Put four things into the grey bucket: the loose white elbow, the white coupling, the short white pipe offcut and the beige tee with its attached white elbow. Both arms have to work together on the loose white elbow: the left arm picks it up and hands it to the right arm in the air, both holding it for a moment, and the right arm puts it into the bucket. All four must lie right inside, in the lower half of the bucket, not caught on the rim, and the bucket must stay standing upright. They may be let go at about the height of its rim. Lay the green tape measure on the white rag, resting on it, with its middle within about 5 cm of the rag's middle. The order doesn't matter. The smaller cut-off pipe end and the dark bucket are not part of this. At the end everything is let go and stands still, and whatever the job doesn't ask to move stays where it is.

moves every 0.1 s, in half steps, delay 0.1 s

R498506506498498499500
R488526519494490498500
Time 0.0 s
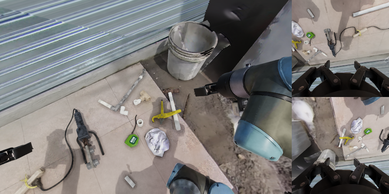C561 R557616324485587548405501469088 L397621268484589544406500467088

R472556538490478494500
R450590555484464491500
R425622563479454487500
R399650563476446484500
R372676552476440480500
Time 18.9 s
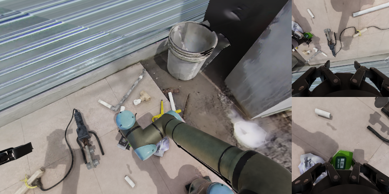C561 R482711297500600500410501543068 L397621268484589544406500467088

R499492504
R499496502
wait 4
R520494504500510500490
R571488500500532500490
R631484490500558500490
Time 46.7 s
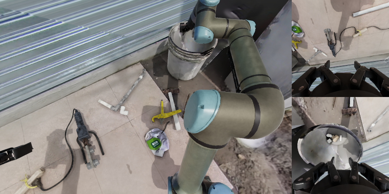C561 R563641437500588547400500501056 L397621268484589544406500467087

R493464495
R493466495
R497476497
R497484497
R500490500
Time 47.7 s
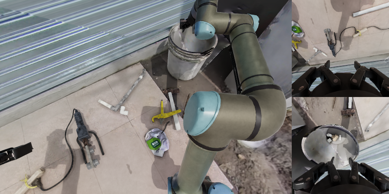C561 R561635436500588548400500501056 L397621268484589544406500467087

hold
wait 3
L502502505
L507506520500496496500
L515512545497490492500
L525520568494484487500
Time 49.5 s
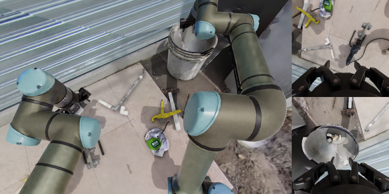C561 R561635436500588548400500501056 L428656323497598521438514423087

L607650592483460489500
L602650579482460491500
L595648564483464493500
L586638549484466496500
L574622536488472497500
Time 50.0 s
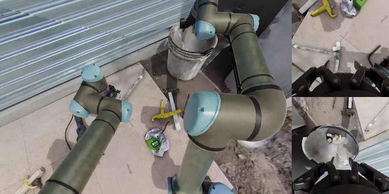C561 R561635436500588548400500501056 L451690341500600506465506406087

L561602526490476498500
L545576518494484500500
L529548509496490500500
L514520503
L504506501
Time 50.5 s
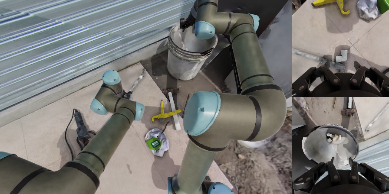C561 R561635436500588548400500501056 L462709346500600500479500402087

hold
hold
hold
L502510501500498500484
L502518501500496500484
L503526499500496500485
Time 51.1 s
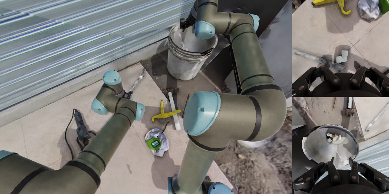C561 R561635436500588548400500501056 L462710346500600500480500402080

L501528496
L501528496
L501528498
L501528498
L499530497
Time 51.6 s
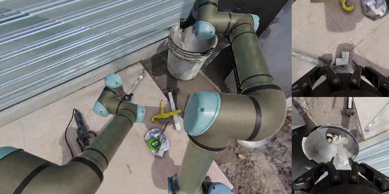C561 R561635436500588548400500501056 L463715346500600500482500402072

L499526497
L499524497
L498516499
L499514497
L499506497500498500460
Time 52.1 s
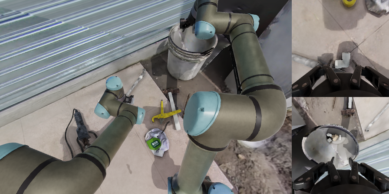C561 R561635436500588548400500501056 L463720346500600500482500402072

L499502497500498500460
L500500500500500500460
L500500500500500500460
L500498500500500500460
L500496500500500500460
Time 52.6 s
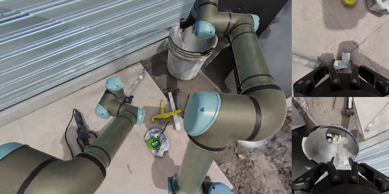C561 R561635436500588548400500501056 L463721346500600500482500402052

L500484500500500500460
L500474500
L499466502
L501466503
L501466503
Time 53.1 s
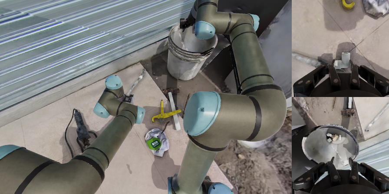C561 R561635436500588548400500501056 L462717346500600500482500402052

L501466503
L499472502
L499476502
L500486500
L499492502
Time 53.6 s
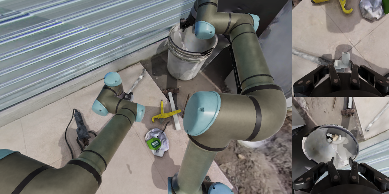C561 R561635436500588548400500501056 L462711346500600500482500402052

hold
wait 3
L505490498501496496490
L518470492505484483490
L535440484508470462490
L545408473511458444490
